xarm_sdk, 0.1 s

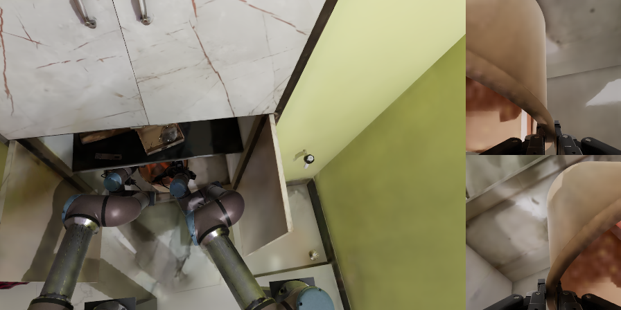R 689 46 277, 58 -13 -80, 37 92 12, 12. L 776 294 279, 67 -30 -68, 30 95 -12, 13. Camera 102 25 1999, 35 -13 -93, -10 -99 10
right.set_servo_cartesian([688.9, 45.9, 277.2, 171.8, 35.7, 153.4])
right.set_gripper_position(120)
left.set_servo_cartesian([775.9, 293.7, 278.6, -170.0, 46.3, 169.5])
left.set_gripper_position(125)

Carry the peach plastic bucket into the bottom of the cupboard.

right.set_servo_cartesian([707.7, 51.0, 274.1, 171.4, 35.5, 153.8])
right.set_gripper_position(0)
left.set_servo_cartesian([792.8, 292.9, 275.6, -169.9, 46.3, 169.8])
left.set_gripper_position(0)
